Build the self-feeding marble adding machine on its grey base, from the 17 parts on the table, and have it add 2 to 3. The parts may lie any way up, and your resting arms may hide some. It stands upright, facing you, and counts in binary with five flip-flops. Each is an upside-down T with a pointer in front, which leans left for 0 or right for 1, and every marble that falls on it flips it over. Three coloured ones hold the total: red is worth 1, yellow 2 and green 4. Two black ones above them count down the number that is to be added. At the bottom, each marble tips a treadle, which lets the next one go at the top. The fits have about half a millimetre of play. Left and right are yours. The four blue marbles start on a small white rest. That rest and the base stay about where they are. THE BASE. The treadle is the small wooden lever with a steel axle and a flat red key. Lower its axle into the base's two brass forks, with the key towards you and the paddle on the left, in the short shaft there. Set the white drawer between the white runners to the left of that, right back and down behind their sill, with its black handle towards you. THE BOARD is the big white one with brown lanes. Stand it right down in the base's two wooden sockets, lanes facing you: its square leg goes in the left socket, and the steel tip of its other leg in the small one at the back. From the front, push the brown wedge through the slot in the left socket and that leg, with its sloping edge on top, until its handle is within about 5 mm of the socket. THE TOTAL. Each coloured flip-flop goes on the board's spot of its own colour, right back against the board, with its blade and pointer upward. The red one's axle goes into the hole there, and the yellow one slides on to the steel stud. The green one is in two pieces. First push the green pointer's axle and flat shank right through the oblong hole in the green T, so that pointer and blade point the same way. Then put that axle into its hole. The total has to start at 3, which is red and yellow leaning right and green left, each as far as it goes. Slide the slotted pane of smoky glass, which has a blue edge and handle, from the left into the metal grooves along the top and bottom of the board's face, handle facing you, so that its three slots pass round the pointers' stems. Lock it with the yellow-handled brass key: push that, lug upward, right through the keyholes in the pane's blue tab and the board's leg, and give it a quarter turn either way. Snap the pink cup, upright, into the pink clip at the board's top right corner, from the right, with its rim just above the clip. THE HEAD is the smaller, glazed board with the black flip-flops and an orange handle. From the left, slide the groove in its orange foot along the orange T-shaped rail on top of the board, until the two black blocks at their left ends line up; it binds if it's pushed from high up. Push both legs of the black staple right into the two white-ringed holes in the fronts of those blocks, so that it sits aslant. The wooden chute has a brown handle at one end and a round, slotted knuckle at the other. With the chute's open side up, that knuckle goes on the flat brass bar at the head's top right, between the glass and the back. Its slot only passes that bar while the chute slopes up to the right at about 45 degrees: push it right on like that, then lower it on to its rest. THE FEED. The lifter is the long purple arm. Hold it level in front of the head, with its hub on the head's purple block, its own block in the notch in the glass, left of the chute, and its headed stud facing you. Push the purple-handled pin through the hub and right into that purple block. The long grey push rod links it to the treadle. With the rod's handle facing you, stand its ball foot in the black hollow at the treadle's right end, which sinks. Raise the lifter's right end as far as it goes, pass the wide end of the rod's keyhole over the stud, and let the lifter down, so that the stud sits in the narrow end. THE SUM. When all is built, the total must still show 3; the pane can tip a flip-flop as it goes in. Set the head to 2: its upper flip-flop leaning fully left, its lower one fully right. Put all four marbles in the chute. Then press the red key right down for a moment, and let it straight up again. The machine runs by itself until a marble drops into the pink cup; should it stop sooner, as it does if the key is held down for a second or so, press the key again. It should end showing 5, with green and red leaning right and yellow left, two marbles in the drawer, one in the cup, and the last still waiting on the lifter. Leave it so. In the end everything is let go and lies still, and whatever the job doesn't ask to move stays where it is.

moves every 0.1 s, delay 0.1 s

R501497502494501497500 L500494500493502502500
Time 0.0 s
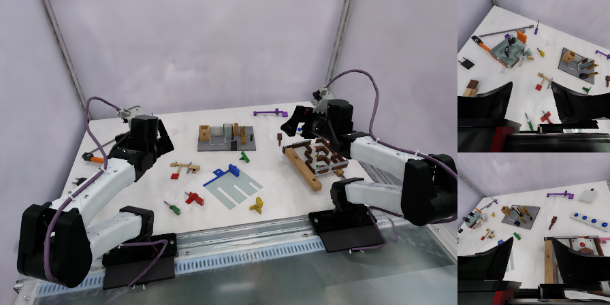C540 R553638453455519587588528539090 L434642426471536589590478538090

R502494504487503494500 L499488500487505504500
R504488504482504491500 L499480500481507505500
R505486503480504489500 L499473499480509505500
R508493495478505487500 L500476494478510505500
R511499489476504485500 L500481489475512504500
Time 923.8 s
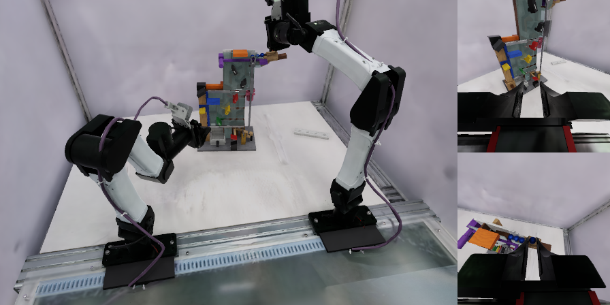C540 R531580491475522594594483529016 L477634446555483582583497444036

R501490501504500503490
R501491501503500502490
R502493500
R502495499
R501496498
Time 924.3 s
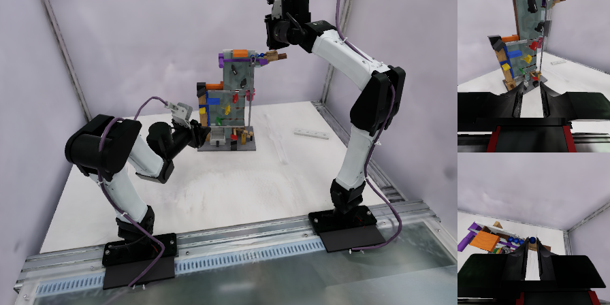C540 R531578492475520595595484528016 L477634446555483582583497444036

R501496498
R501497498
R501497498
R501497498
R501497498
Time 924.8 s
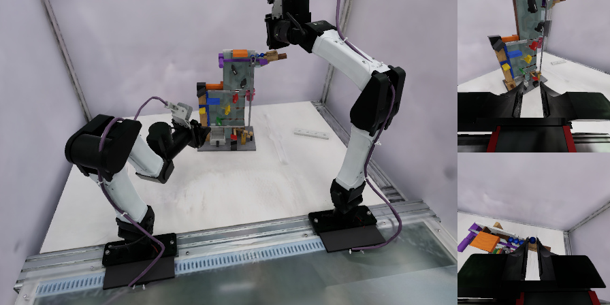C540 R531578492475519595595484529016 L477634446555483582583497444036

R501497498
R501497498
R501497498
R501498498
R501498498
R501498498
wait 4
R500505500
R499508500
R499511500
R499514501
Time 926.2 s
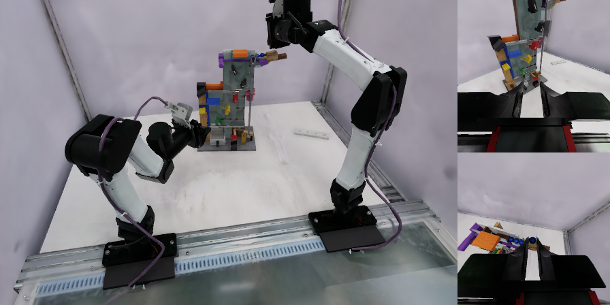C540 R532578491475519595595484529016 L477634446555483582583497444036

R498511502501500499490
R498509502
R497507502
R498505502
R498502502
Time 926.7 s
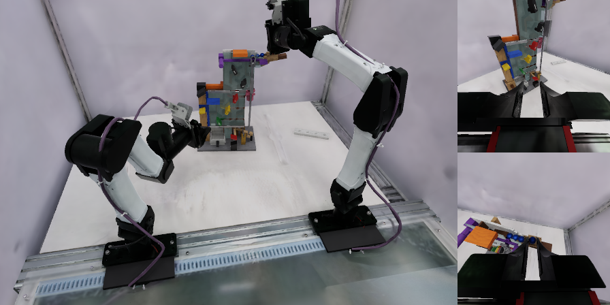C540 R532583491475521594594484529016 L477634446555483582583497444036

R498500503
R498500502
R499501502
R499501502
R499501502
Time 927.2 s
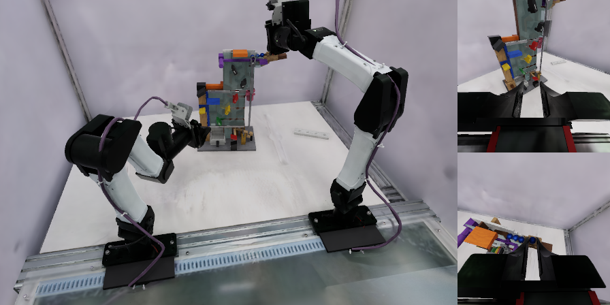C540 R532582491475520595594484529016 L477634446555483582583497444036

hold
R499500501500500499514
R499501500500500499513
R499502500499500499512
R499502500
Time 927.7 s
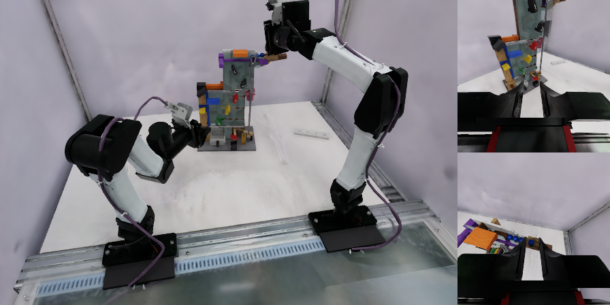C540 R532582492474518595594483529028 L477634446555483582583497444036

R499502500
R499502500
R499502500
R499502500
R500502500
R500502500
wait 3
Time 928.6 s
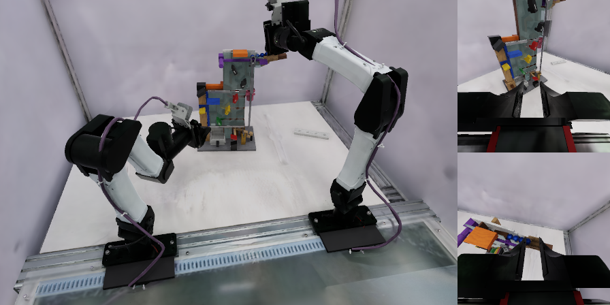C540 R531582491474519595594483529028 L477634446555483582583497444036

hold
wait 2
R499502501
R499494499499501500500
R498486496498501499500
R507484484498501499472
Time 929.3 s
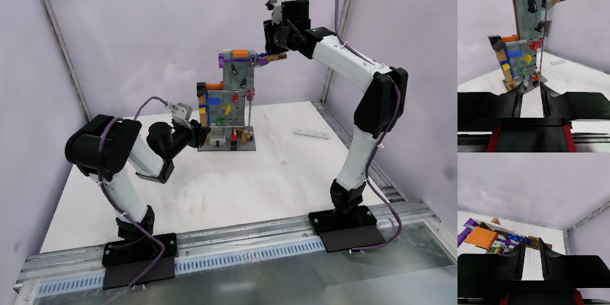C540 R531581491475519595594483529028 L477634446555483582583497444036

R517488472498501499472
R527496462497501498483
R526497466
R528496464
R529501465499499500500
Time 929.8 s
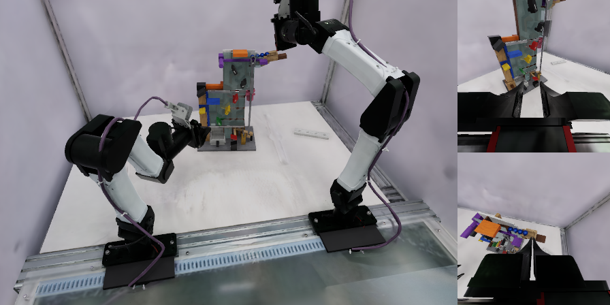C540 R536575483475520595594482528000 L477634446555483582583497444036

R530510463497499499500
R524516464497500502500
R516518466499502505500
R500528481497503505500
R488534496496504505500
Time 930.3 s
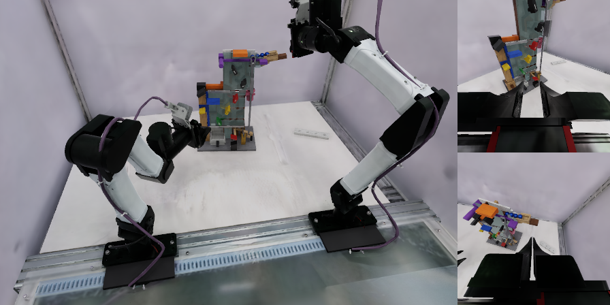C540 R545578469476521595595483528000 L477634446555483582583497444036

R479536509495504505500
R478540515495505505500
R477542513495506505500
R476541509496507506500
R476539506497507507500
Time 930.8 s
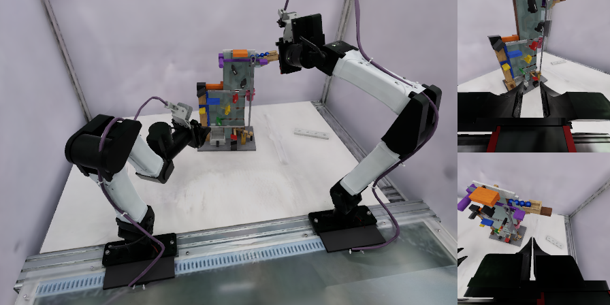C540 R536594470478529593595487527000 L477634446555483582583497444036

R484526505499506506500
R486527503500507506500
R485529501500507506500
R481538499499508506500
R486531501499506505500
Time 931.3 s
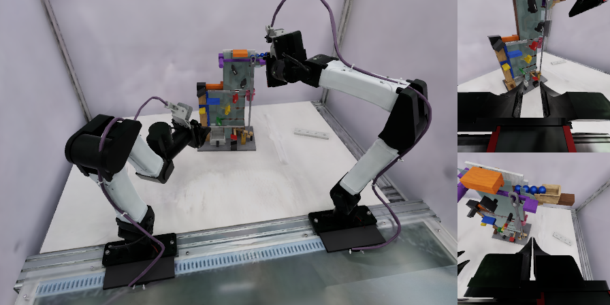C540 R530604469481531593597490523000 L477634446555483582583497444036

R488533500499507505500
R489533497500508505500
R485538493500508505500
R484545490500508504500
R487547489500508504500
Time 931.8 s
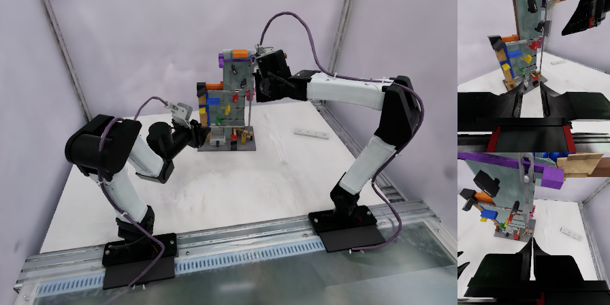C540 R521619466485534593598492519000 L477634446555483582583497444036

R489545488501509505500
R492541487502509506500
R493541485503509506500
R496541484503510505500
R498541481504510505500
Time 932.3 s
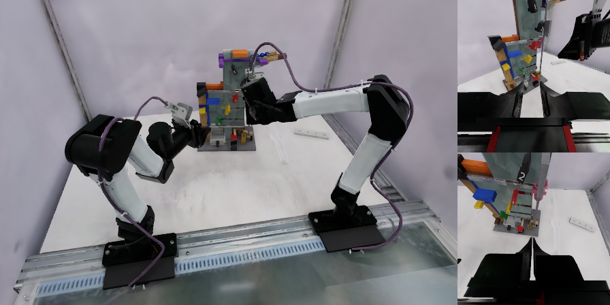C540 R517634460488535593599493515000 L477634446555483582583497444036

R501541480505510505500
R504541479505509505500
R509539478507509505500
R511536477508509506500
R513535476508509506500
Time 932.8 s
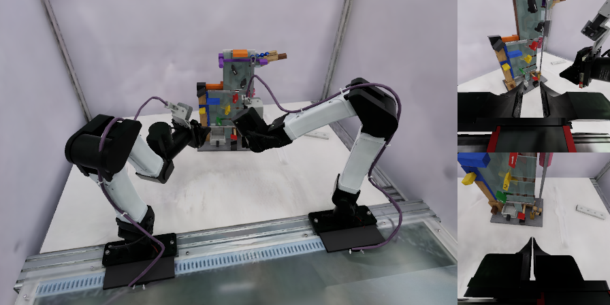C540 R514650450492532594599495510000 L477634446555483582583497444036

R502522496507508506500
R490511516505507505500
R480502531503506505500
R476496540503505504500
R475493542503503504500
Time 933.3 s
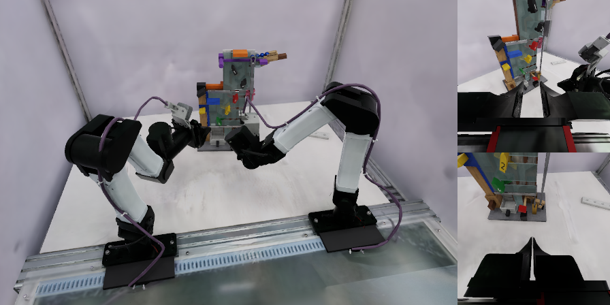C540 R510658450496528596600498505000 L477634446555483582583497444036

R483497532
R486502528
R489503524
R489502524
R493504523
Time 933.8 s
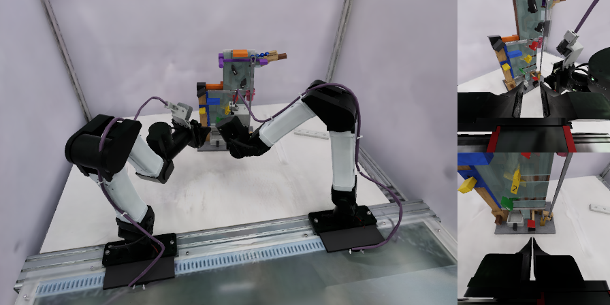C540 R502657463498525597600501502000 L477634446555483582583497444036

R496504520
R497505517
R498504515500498499500
R499503512
R501503511
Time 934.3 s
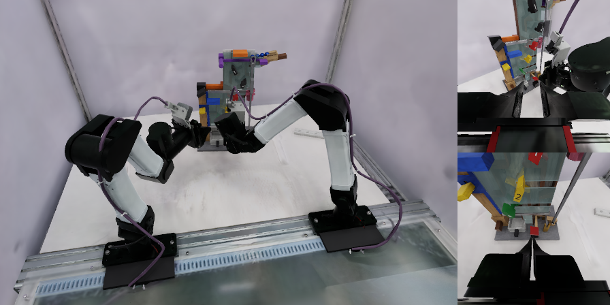C540 R500658468498525597600500502000 L477634446555483582583497444036

R503503511500500499500
R504504512
R504504511
R504503508
R503502506
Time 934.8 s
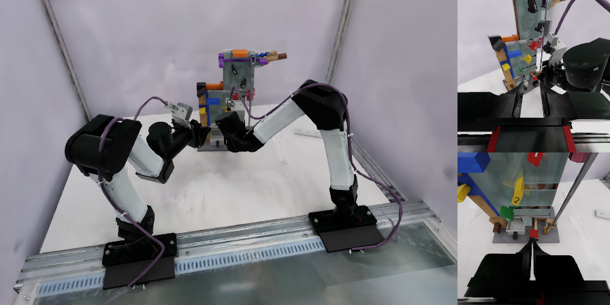C540 R501659471498525597600499502000 L477634446555483582583497444036

R502502505
R502502504
R502502504
R502502504
R502502502
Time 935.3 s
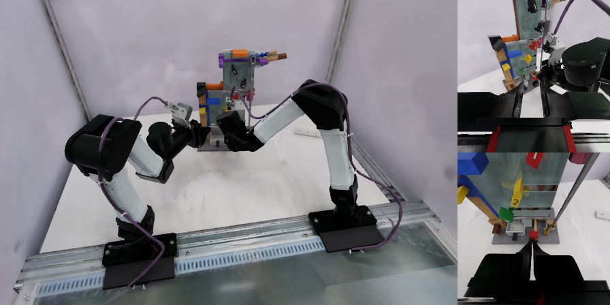C540 R501658472498525597600500502000 L477634446555483582583497444036

R501502500
hold
hold
R501502499
R501502499
hold
R501502499
R501502499
hold
R501502499
R501502499
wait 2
R501502503
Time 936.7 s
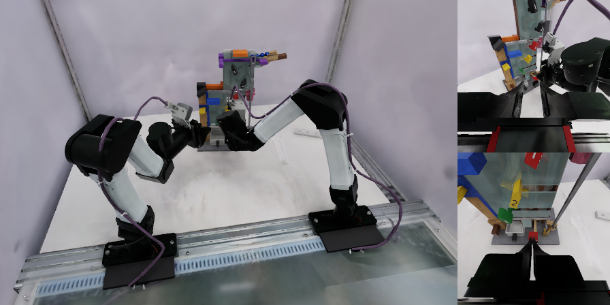C540 R501659472497525597600500503000 L477634446555483582583497444036

R501502506
R500503508
R500501510
R499499510
R497496508
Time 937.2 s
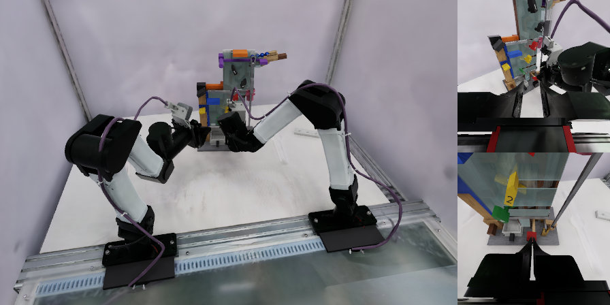C540 R502661473498526597600498502000 L477634446555483582583497444036

R495494506
R495493505
R495493505
R495492504
R495492504
R496492504
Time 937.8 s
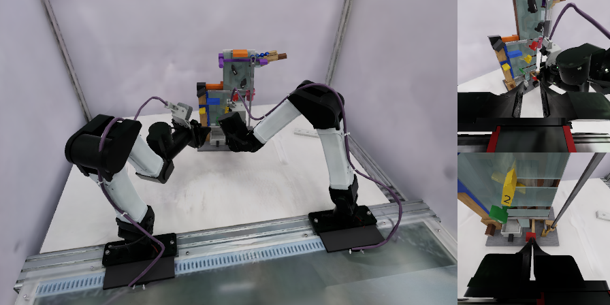C540 R502662474498526597600498503000 L477634446555483582583497444036

R496493504
R498496502
hold
hold
hold
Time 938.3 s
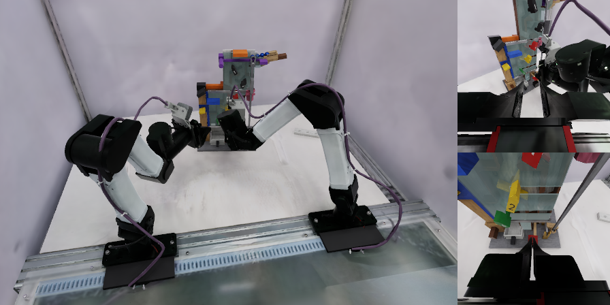C540 R501660475498525597600499503000 L477634446555483582583497444036

L497498507498498494500
L495495513495496489500
L494496517491495483494
L494496520489495479494
L495496519488496476500
L495499519487496474500
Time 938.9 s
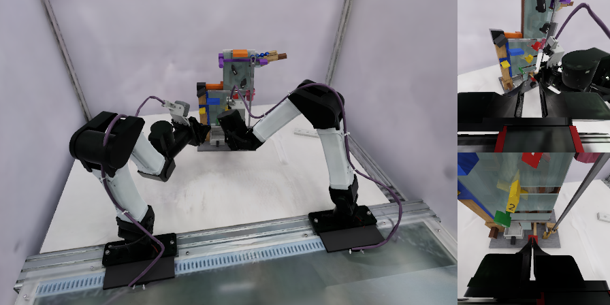C540 R501660475498525597600499503000 L477635450550484585582479447030

L496498518487496473500
L496495518488496473500
L496494518488496473500
L495494518489496472500
L495496519489496472500
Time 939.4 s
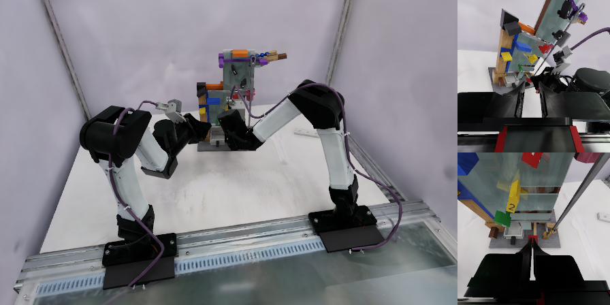C540 R501660475498525597600499503000 L477637454544487589575450456030

L495497519489496472500
L494496519490496472500
L493494519491495472500
L493494519491495471500
L492494519491495471500
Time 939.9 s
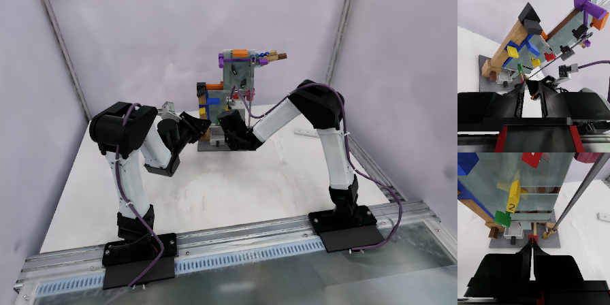C540 R501660475498525597600499503000 L477640459536490593557424469030

L492494519492495471500
L491495519492495471500
L490496519493495471500
L489496519493495471500
L488496519494494471500
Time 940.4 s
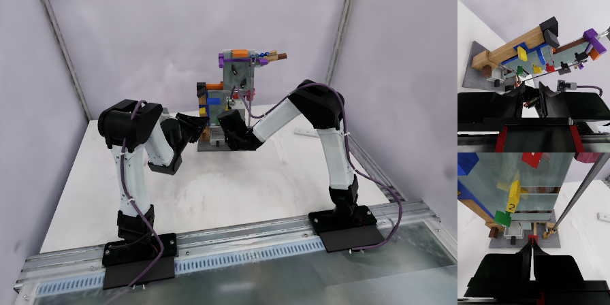C540 R501660475498525597600499503000 L475641465529492595531406483030

L488495518494494471500
L489495517495494472500
L489495516496495475500
L489495515498495478500
L490497513497496479500
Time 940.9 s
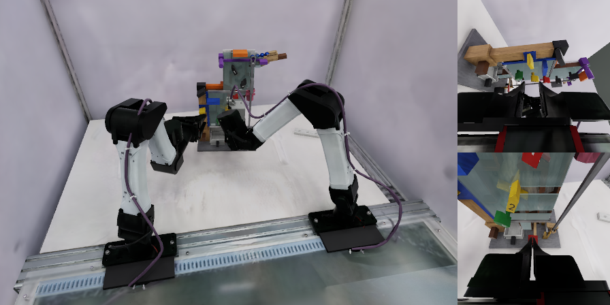C540 R501660475498525597600499503000 L473643470521495598502400494030

L491498512497496479500
L492496509498497483500
L493497509499497485500
L494497508499497486500
L494497508500498489500
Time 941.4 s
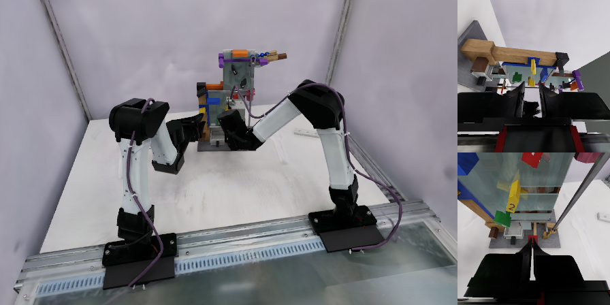C540 R501660475498525597600499503000 L471644472517497598482402500030

L495496506500498492500
L496494505501498495500
L496494505502498497500
L497494504502498498500
L497495504
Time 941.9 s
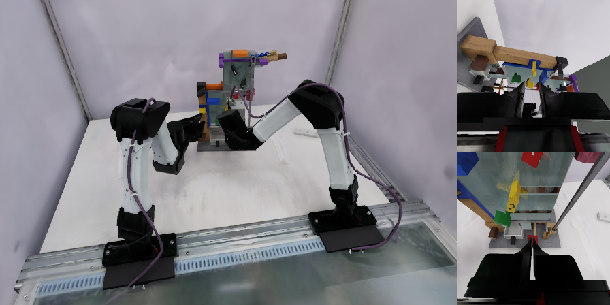C540 R501660475498525597600499503000 L471644473516497599476403501030

L498495504
L498497502
L498499501
hold
hold
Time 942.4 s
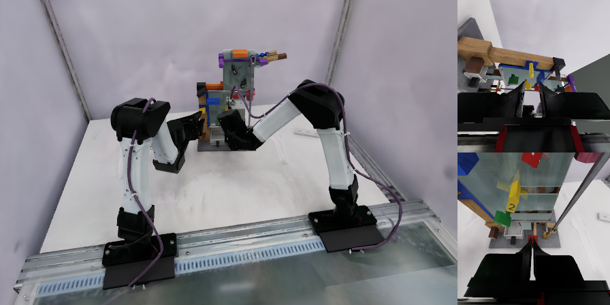C540 R501660475498525597600499503000 L470643474515495599475403499030

hold
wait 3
L500505506498501501492
L500509512497501501492
L500509512497501501494
L503509512497501501500
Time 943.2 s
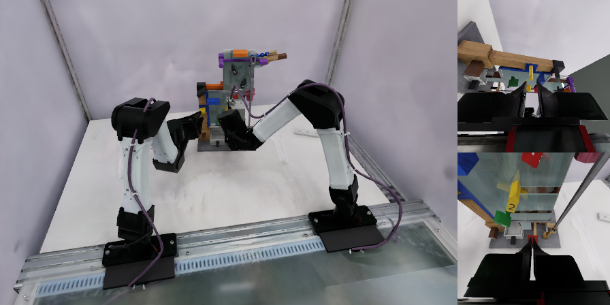C540 R501660475498525597600499503000 L469643476513495599475403498022

L506507510497503502500
L507504511498503501500
L506502511498502501500
L505502509
L505501509498501501500
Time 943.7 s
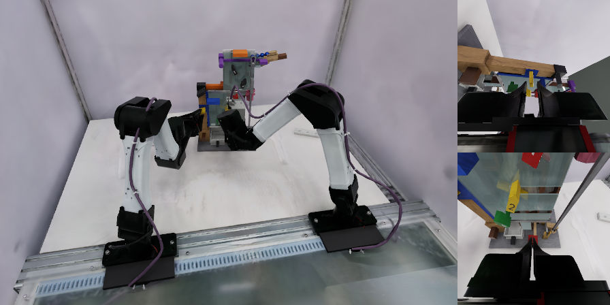C540 R501660475498525597600499503000 L470643480513494599475403498022

L504500511
L504501508499501501485
L503504505498501501485
L502505502498501501490
L502499502
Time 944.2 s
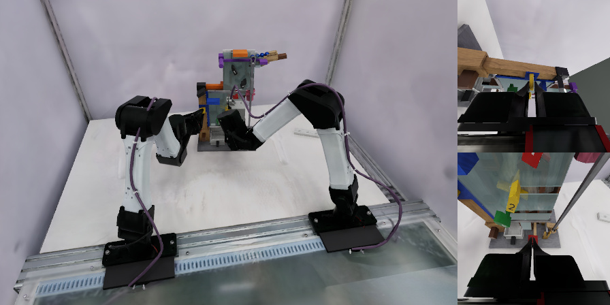C540 R501660475498525597600499503000 L470643483514495599475403499009

L501500502
L501499502
hold
hold
hold
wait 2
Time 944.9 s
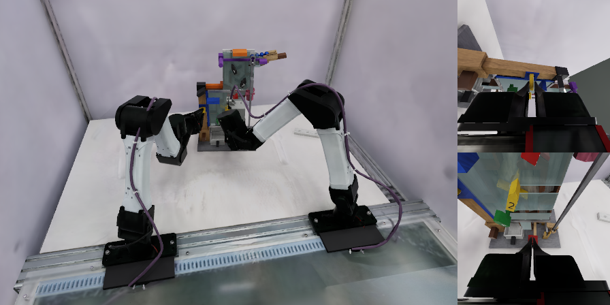C540 R501660475498525597600499503000 L470643483514495599475403499009

hold
L502495499501500506500
L503490499502500511500
L502492499501500516500
L502495500500500518500
L502498500499500519500
L502500499499500520500
L502500499499500515500
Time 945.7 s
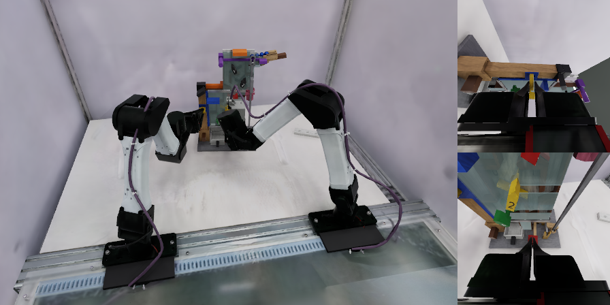C540 R501660475498525597600499503000 L470642483514497599490401499009

L502500499499501511500
L502501499499501507500
L502500499499501505500
L502500499499501503500
L502500499499501503500
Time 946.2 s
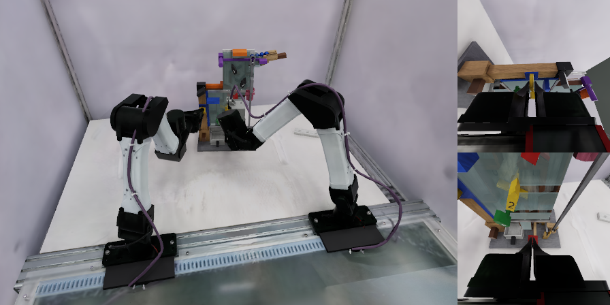C540 R501660475498525597600499503000 L470642483514498599499400498009

L502500499498501503500
L502500499498501503500
L502500499499501503517
L502500499499501503517
L502500499499501502514
L501498498
